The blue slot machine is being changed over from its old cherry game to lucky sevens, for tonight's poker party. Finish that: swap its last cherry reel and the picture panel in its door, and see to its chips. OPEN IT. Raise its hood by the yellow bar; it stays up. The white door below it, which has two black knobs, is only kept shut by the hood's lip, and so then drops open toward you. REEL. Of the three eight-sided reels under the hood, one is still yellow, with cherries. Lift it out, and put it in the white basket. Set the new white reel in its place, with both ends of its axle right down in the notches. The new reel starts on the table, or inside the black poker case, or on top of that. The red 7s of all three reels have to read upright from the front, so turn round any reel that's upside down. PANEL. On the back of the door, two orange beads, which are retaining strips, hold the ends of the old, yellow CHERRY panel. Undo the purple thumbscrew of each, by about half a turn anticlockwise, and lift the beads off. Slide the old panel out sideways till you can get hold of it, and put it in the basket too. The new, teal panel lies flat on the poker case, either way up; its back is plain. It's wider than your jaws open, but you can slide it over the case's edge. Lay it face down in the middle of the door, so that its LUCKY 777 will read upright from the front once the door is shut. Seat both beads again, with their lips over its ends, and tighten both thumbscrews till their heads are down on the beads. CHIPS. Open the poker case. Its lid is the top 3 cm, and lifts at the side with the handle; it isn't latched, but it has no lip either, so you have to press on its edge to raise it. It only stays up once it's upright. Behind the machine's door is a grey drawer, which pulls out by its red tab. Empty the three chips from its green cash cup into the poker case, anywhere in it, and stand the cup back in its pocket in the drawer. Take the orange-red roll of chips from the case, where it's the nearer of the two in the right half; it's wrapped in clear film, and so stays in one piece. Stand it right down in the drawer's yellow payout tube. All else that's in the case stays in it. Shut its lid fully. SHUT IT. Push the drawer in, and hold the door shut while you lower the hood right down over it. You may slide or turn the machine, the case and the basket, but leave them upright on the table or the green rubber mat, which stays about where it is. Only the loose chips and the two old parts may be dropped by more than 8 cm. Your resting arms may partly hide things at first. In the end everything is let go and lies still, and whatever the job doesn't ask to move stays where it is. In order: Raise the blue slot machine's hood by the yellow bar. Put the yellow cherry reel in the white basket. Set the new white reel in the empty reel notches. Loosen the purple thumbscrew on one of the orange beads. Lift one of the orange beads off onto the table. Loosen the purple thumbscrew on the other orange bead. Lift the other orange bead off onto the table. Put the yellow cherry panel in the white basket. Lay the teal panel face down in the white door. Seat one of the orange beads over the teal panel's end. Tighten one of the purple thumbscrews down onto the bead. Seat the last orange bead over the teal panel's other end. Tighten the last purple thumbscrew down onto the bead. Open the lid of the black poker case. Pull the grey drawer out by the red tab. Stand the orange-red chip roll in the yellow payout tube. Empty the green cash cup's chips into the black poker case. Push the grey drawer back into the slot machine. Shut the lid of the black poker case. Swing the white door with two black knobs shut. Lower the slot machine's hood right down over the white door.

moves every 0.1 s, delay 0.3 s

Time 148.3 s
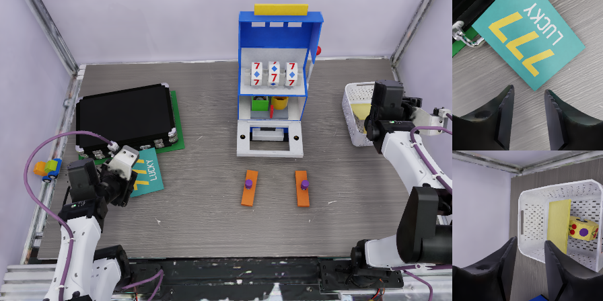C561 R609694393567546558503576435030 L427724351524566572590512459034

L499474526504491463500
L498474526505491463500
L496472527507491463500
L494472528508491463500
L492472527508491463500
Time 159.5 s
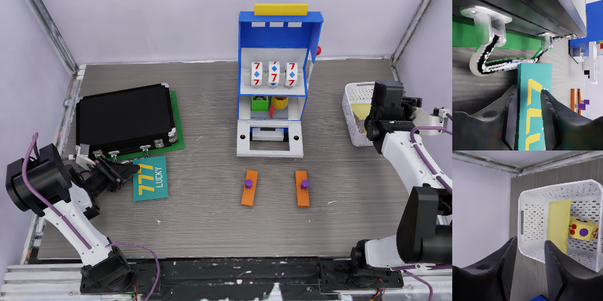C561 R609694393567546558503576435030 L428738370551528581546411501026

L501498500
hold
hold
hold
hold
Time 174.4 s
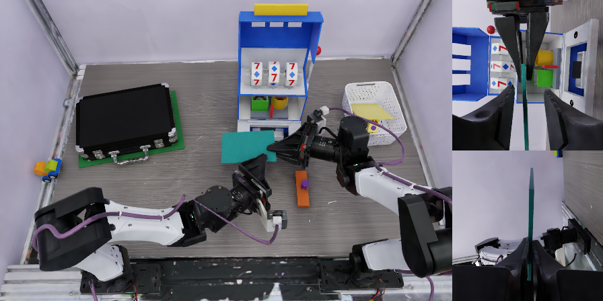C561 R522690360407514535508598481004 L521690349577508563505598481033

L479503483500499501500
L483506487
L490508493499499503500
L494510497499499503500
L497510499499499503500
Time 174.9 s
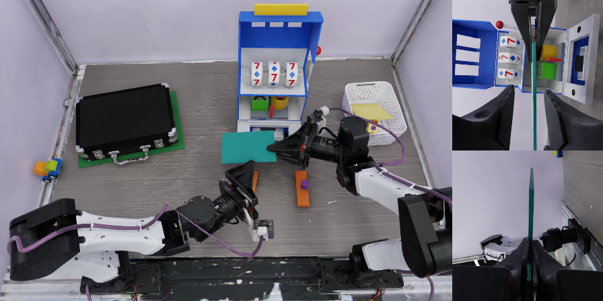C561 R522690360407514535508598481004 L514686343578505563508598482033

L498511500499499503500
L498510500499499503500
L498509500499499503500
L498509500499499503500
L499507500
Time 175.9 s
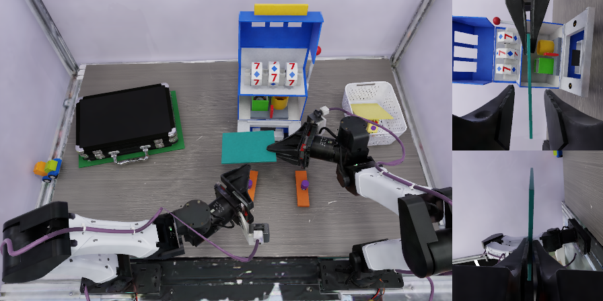C561 R522690360407514535508598481004 L511687341577507563506598482033

hold
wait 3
L484509501490493499500
L468519502480486499500
L449518500471479495500
L436512499467475490500
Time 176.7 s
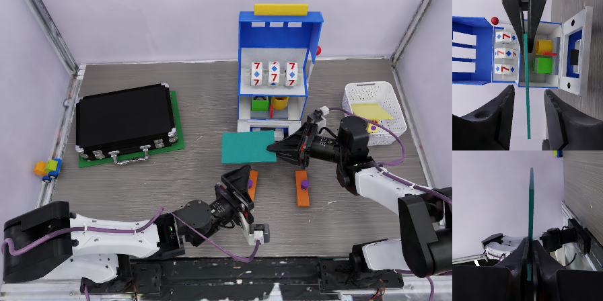C561 R522690360407514535508598481004 L511688341577508563506598481033

R502506485499501497497 L431507498466472487500
R503513470497502493497 L432505498466472486500
R504514450498501491497 L436502498467471484500
R503515439498500490497 L438499497469471483500
R503516441498498491497 L439499497470470482500
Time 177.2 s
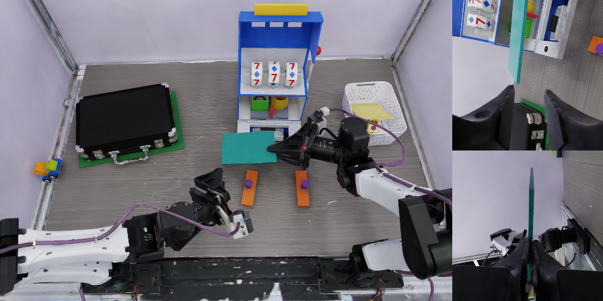C561 R523690358408515535509598481004 L493691340563522574523587455033

R504517448498498491497 L440498496471471481500
R508520466499497492497 L442497496472471480500
R511522477500495492497 L444495494473472479500
R520527499501496491497 L449495492474474477500
R528529514502496491497 L455496489474476477500
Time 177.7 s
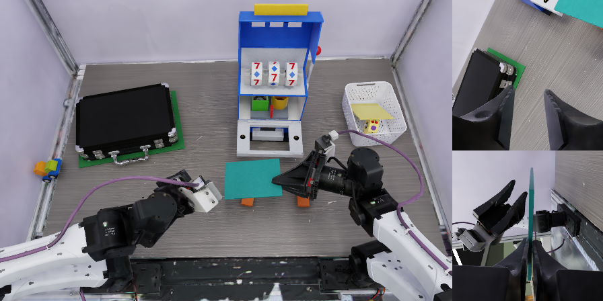C561 R524689337408517535514599491004 L474689339547535581553562442033

R531528533502498491497 L458495489476477476500
R529522544503497491497 L461493489478479475500
R520509557505496492497 L465491491482481477500
R515501567507496492497 L470489492486483479500
R510497570507496493497 L479488494491488484500
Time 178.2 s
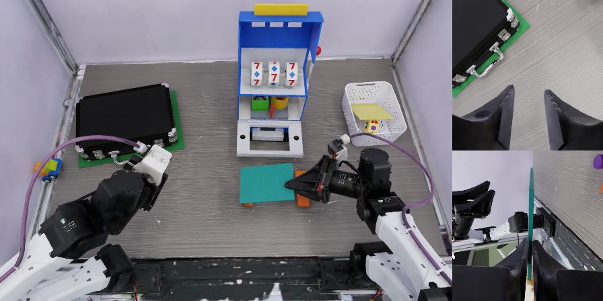C561 R534699341412527538526596492004 L451686339524550583588525459033

R509495571507496493497 L483487497496490489500
R506498564505497495497 L493490498498495493500
R504502556503498496497 L500491499499500496500
R499510542 L504492499500502497500
R495515534 L504491500501502497500
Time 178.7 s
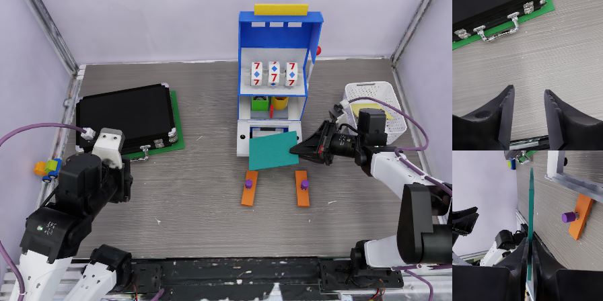C561 R538702365414533538535594496004 L437684338511557581599504484033

R493517524 L503490500502501497500
R493515521499499501497 L502490500502501498500
R493506514 L501491500
R494499511 L501494500
R495494508
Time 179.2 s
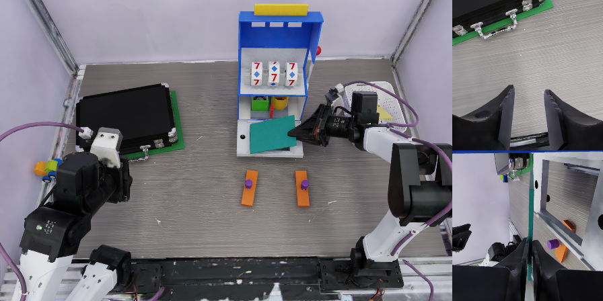C561 R539708382415537538538592497004 L436684338512559580599501485033

R495493507
R495494506
R495494506
R496496504
R498499501
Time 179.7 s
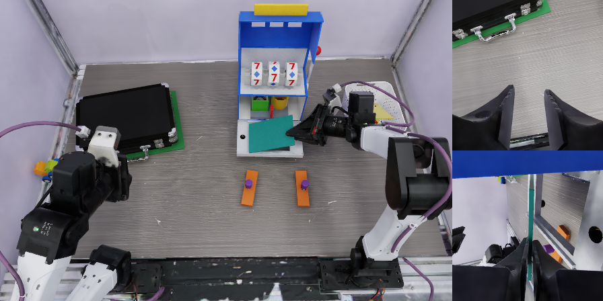C561 R538710383415536538538592498004 L437682338513557581599500484033

hold
hold
hold
hold
hold
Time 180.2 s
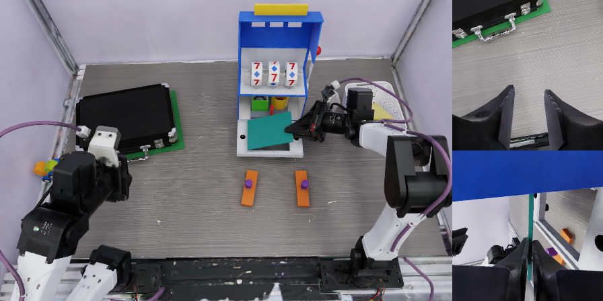C561 R537709385414535538538593498004 L437682338513557581599500484033

hold
R499500501501500501497
R499500503503502502497
R499503502502501501497
R499506501
R499511497
R499512496
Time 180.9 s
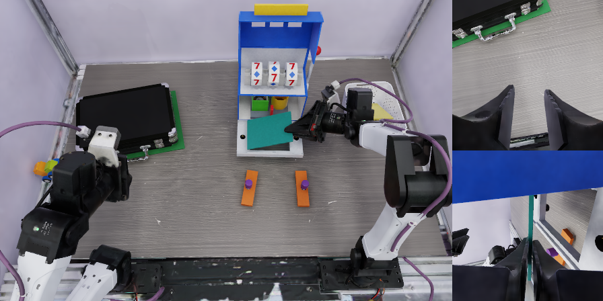C561 R537709385414535538537593497004 L437682338513557581599500484033

R499510495
R500509495
R500509495
R500509494
R500508494
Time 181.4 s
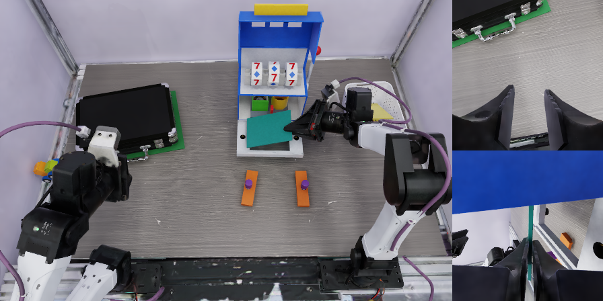C561 R537709387414534539537593499004 L437682338513557581599500484033

R500508494
R500506495
R500503498
hold
hold
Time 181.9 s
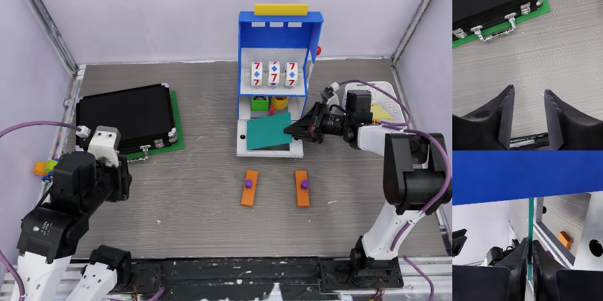C561 R537711386414534539537593499004 L437682338513557581599500485033

hold
hold
hold
R500500500499500500514
R500500500499500500506
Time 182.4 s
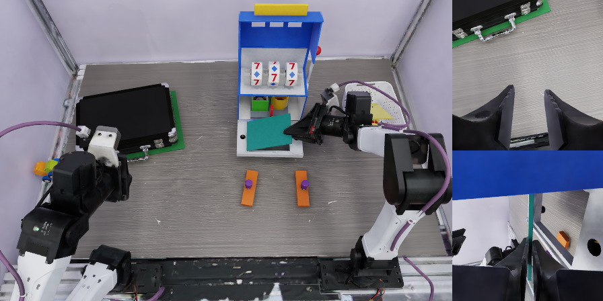C561 R537711385414534539537593499004 L437682338513557581599500485033

R500500500499500500505
hold
hold
hold
hold
R502504500500500500509
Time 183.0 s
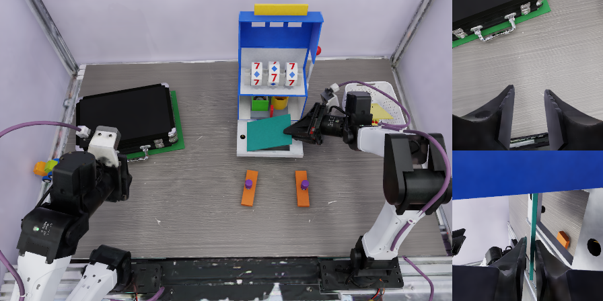C561 R537711385414534539537593499009 L437682338513557581599500485033

R504508501501500500509
R505513500501501500508
R506516500
R507518498
R507517498502499500500
R513512497
R521508497502498500500
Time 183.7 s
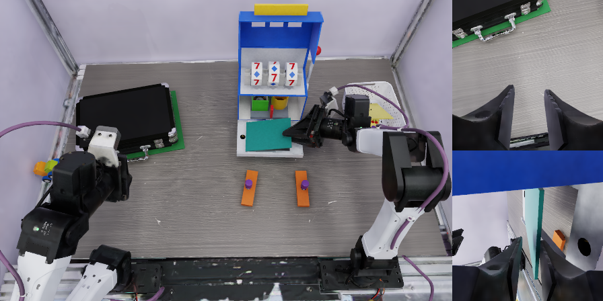C561 R537715385414535538537593497019 L437682338513557581599500485033

R528504497
R530504496500500500500
R524494491
R518485487500499500500
R515472483
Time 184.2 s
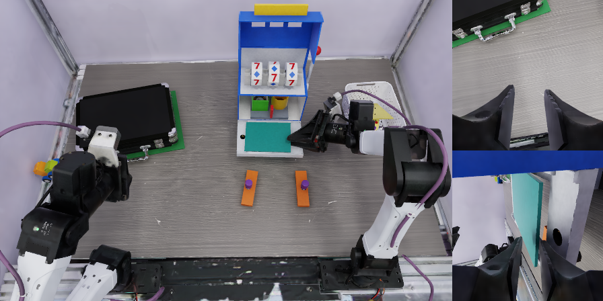C561 R542719383414535537536593496019 L437682338513557581599500485033

R516460480503499499500
R516458485506500499500
R514463490507500499500
R510477496505500500500
R507486499504500500500
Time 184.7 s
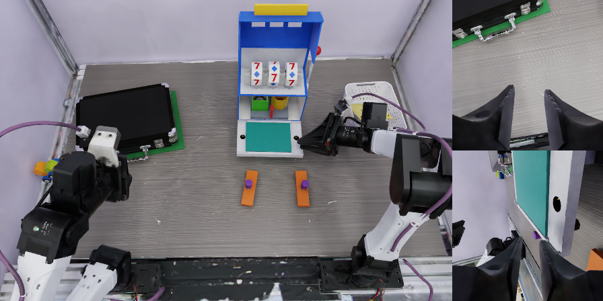C561 R548714378414536537536593493019 L437682338513557581599500485033

R506490500503500500500
R506490502504500500500
R506490502505500500500
R506490503505500500500
R505490503505500499500
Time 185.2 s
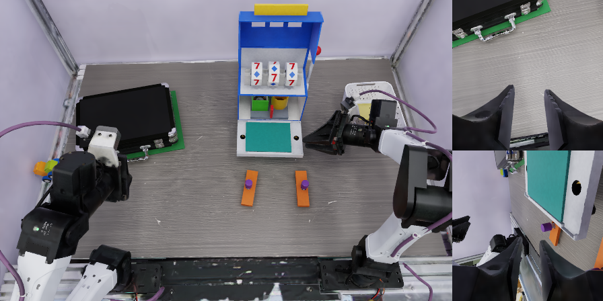C561 R549709375414536537536593494019 L437682338513557581599500485033

R503492503504500499500
R501495501
hold
hold
hold
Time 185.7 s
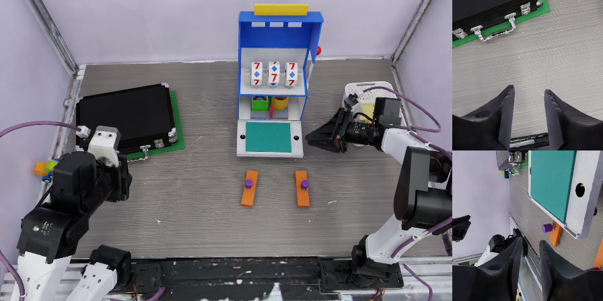C561 R551706376415535539537593498019 L437682338513557581599500485033

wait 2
R508501492504501492500 L509501512502497498500
R516501484509501485500 L519501524504494497500
R526494474516503476500 L540509537503497496493
R532491468520505470500 L553519546501498497493
R535492462519505468500 L558529549498498498490
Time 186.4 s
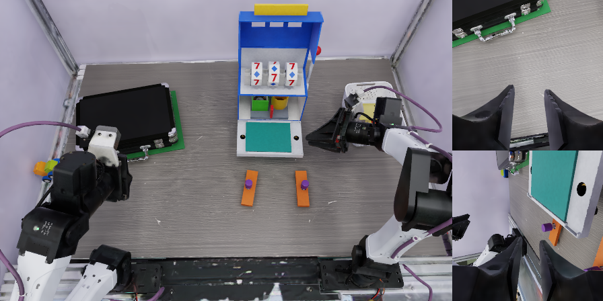C561 R551705375415535539538592500019 L438682338513557581599499484033

R536498459517505467500 L560533548498499499494
R537502459513505467500 L559531546499500499491
R536505459510504466500 L558528544500501498494
R536503459508504465500 L558526544500501498492
R537500460507503463500 L559518545501501497495
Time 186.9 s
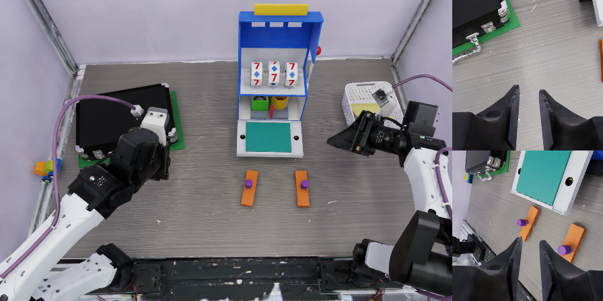C561 R563692365432544558567570525019 L460691354518563576598499478021

R538493464507503463500 L562512546502502497493
R539487468507502464500 L562513545502502497495
R534488474505503469500 L558515541501502498495
R530491478504503474500 L554517538500502499500
R523495484502503481500 L546513532500502499500
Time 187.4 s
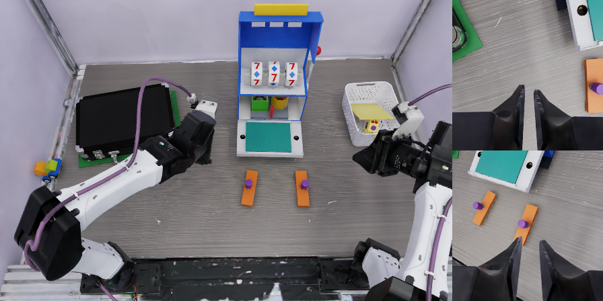C561 R574687352454553571588536531019 L481706368518570569597501474011

R519498489500504486500 L540510527500502499500
R513501495499503492500 L529505518500501499496
R509503498498502495500 L523502513
R508503500497502497500 L513500505
R508503501497502498500 L506500501
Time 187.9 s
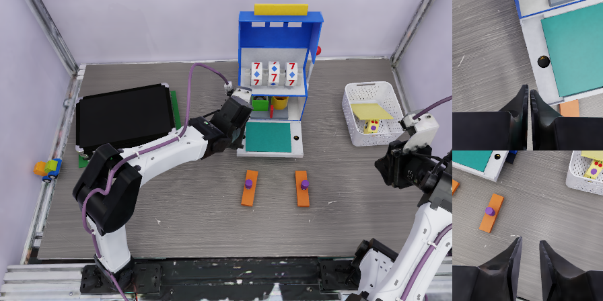C561 R583680344474555579596504529019 L501715383519572567596501472004

R507503501497503498500 L502500498
R507504501497503499500 L501499497
R507504501497502499500 L501499497
R505503502 L501499497
R503502501 L501499497
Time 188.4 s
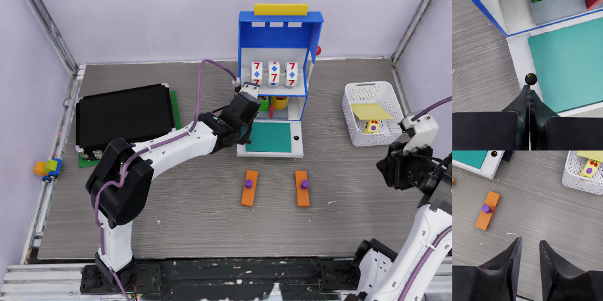C561 R584680343475556579596500530019 L506716387520571567596500471000

L501499498
hold
hold
hold
hold
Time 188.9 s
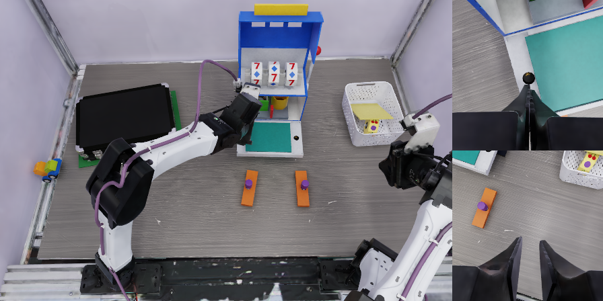C561 R585681343477558578596500528019 L507716386521571567596500471000

hold
hold
hold
hold
L501503501501500499500
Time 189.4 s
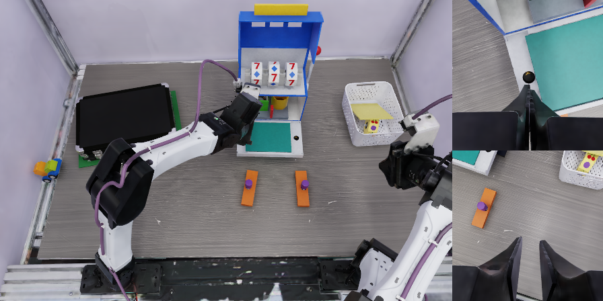C561 R585681343478558578596500528019 L507716386520571567596500471000

L502507502
L502512502
L502516502
L500522500
L497527497499501501500
L496526496
L497520497
L499514498
L498513498
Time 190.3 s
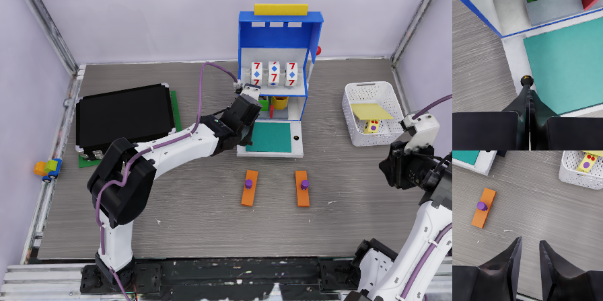C561 R585681343478558578596500528019 L507718387521570568596499471000

L498513497
L498512497
L499508498
L500503500
hold
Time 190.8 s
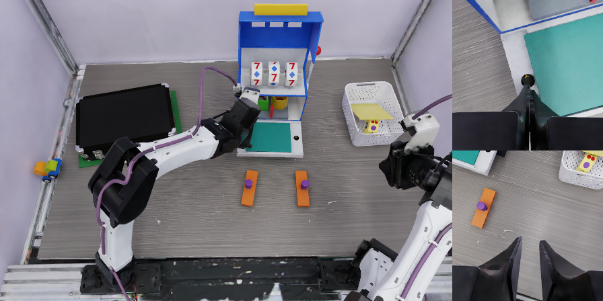C561 R585681343478558578596500528019 L507721386521571568596499471000

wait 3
L501501500
L503501499
L506500500
L508500500
L508500499
L507500499
L505500499
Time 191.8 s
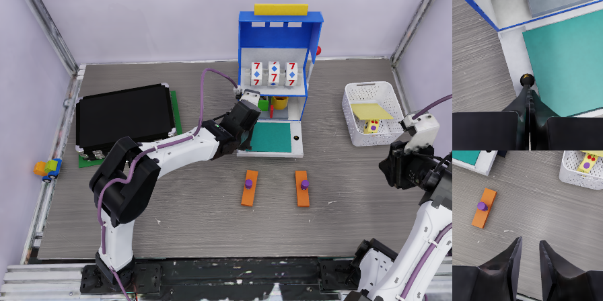C561 R585681343477558578596500528019 L507722386522571567595499470000

L504500499
L504500499
L503500499
hold
hold
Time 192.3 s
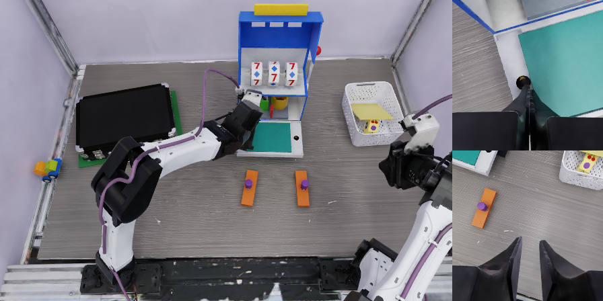C561 R585681343477558578596500528019 L508722386522570568595499470000

hold
L499500498
hold
L500500499
L501500499
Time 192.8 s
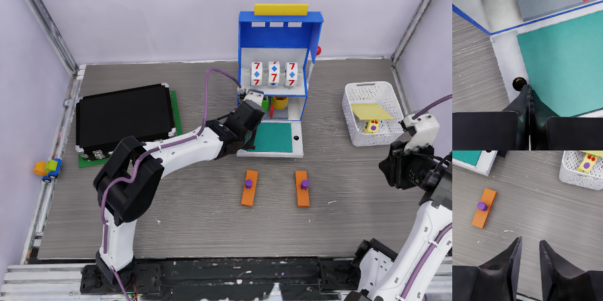C561 R585681343477558578596500528019 L509722386522571567595500470000

hold
hold
hold
hold
hold
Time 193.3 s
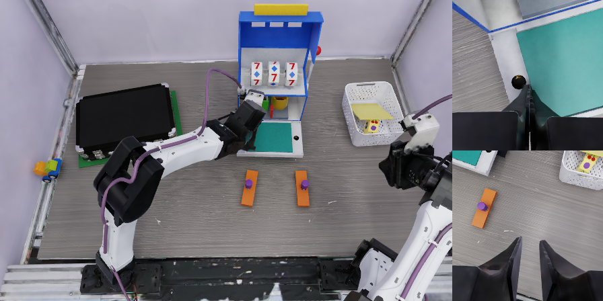C561 R585681343477558578596500528019 L509722386521571567595500470000

L501500501
L502500501
L502500501
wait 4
L494498500499500501500
L488496499498499502500
L486484495
L485472491
L488464491499500500500
L493457494502500498500
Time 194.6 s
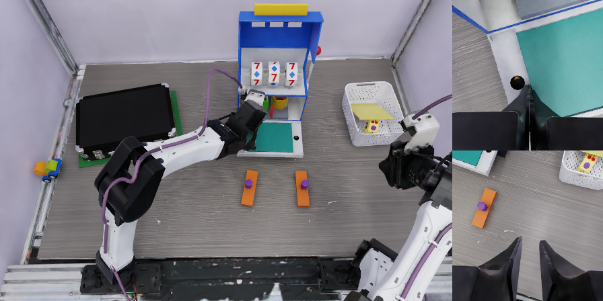C561 R585681343477558578596500528019 L510722386521571567595500470000

L497458500504500495500
L500463502505500495500
L499471503504500495500
L499474503504500496500
L499474503504500495500
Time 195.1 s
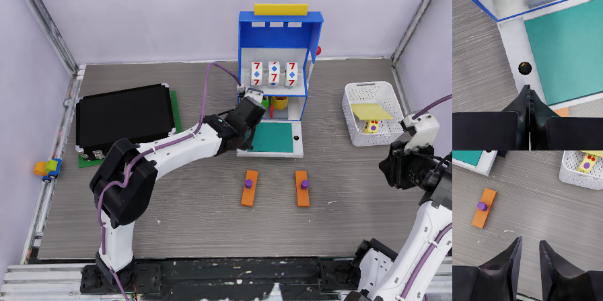C561 R585681343477558578596500528019 L507718383518574564595503470000

L500474504504500495500
L501475504504500495500
L502481503503500496500
L501492502
hold
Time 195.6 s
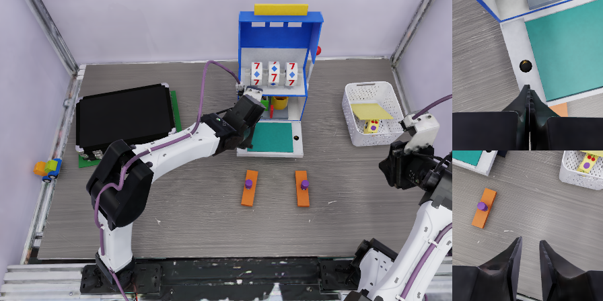C561 R585681343477558578596500528019 L507715383519573565595501470000

L499506500
L499506500
L498506500
L498506500
L498506500
L499506500
L499505500
L499505500
L499505500
L498504485501496500519
L497503471503492499519
L497504455505490498540
L501495446508490496525
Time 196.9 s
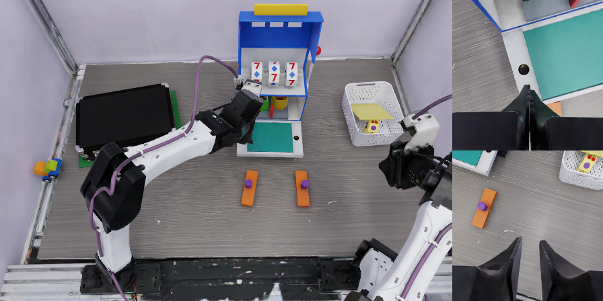C561 R585681343477558578596500528019 L507710383522571567595499470001

L509493453511491493521
L512500462511490492506
L513517472510491493500
L512530476508491496500
L509529482506494498500
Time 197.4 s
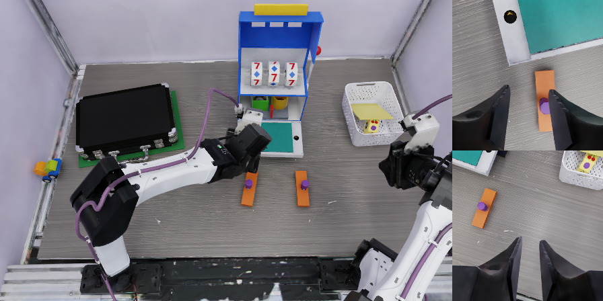C561 R585681343477558578596500528019 L507716366517571568597501475043

L507528486504496501500
L502517493503497501500
L500508498504497501500
L498502500504497500500
L498501500504498501500
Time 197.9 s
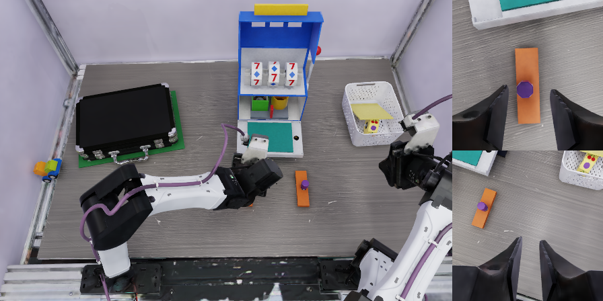C561 R585681343477558578596500528019 L512726355516567572598499479046

L497502499503498502500
L497503499503499502500
L497503499
L497503500
L498502501
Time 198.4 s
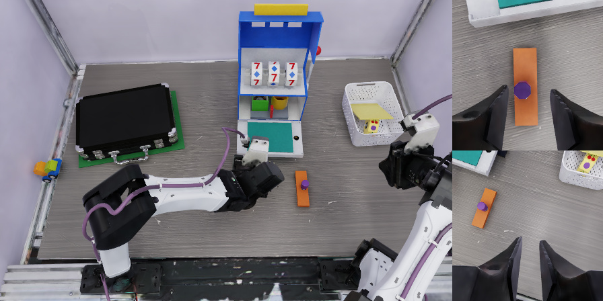C561 R585681343477558578596500528019 L513727355516566574598498480046

hold
hold
hold
hold
L502509500500500499500
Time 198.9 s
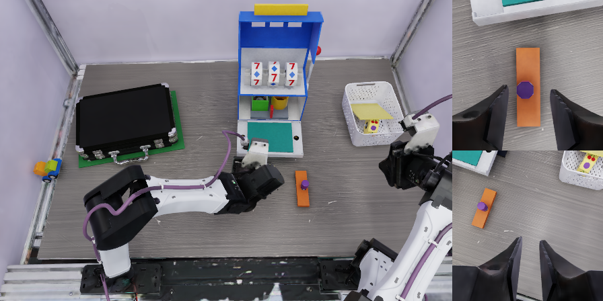C561 R585681343477558578596500528019 L512727355514564575598500481046

L505517500501500497500
L504524499
L503525499500500498500
L503520500500500499500
L502516500
L502509500
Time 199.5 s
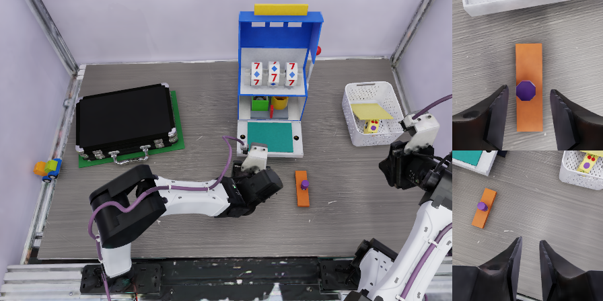C561 R585681343477558578596500528019 L511734354514565575598501481046

L502504500
L504499501
L504497501
L503498501
L502498501
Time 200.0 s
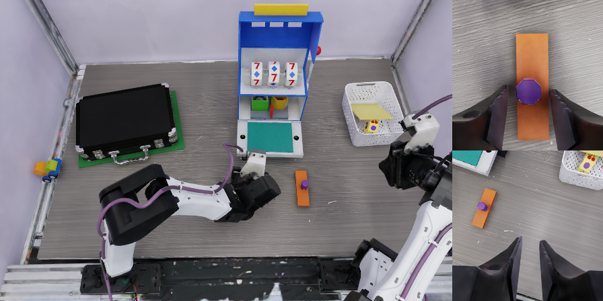C561 R585681343477558578596500528019 L511740354514565575598501481046

L502498500
hold
hold
hold
hold
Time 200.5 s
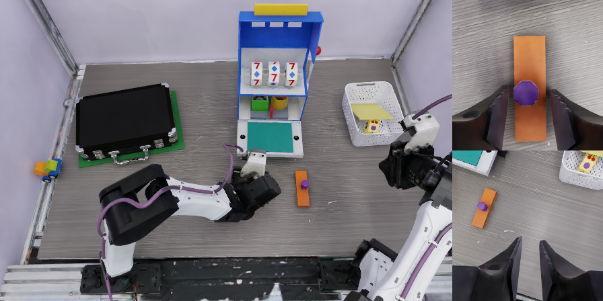C561 R585681343477558578596500528019 L511739354515565575598500481046

L501499501500500501492
L501499501500500501492
L501499501500500500484
L501499501500500500484
L501499501500500501484
L501499500499500500484
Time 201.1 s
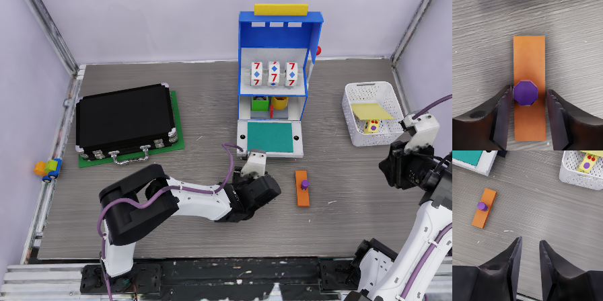C561 R585681343477558578596500528019 L512739354515565575598500481039

L501499500499500500492
L501499500500500500492
L498493499499500501492
L495487498498500503490
L494477497498500503490
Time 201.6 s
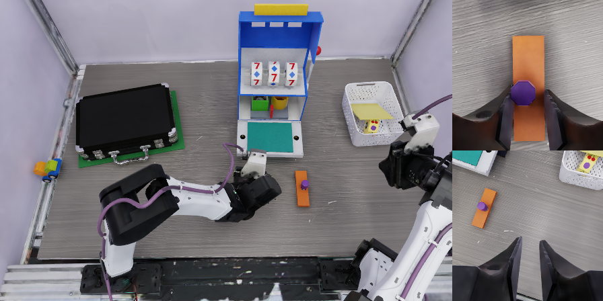C561 R585681343477558578596500528019 L512739354514565575598500481032

L494467497499500503490
L495453498
L498441499
L499441503501500497490
L498447505501499497490
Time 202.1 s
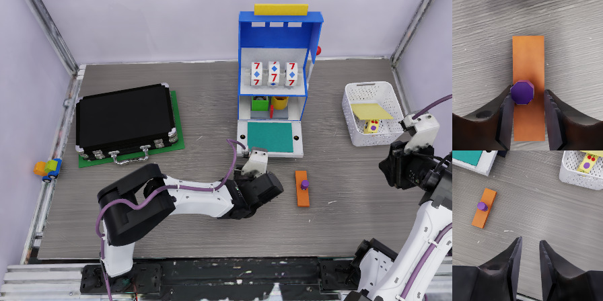C561 R585681343477558578596500528019 L510736353510567573598505481032

L494462513501498498490
L491472521500496499490
L487477540500492499490
L485477556500490499490
L490484562500491499490
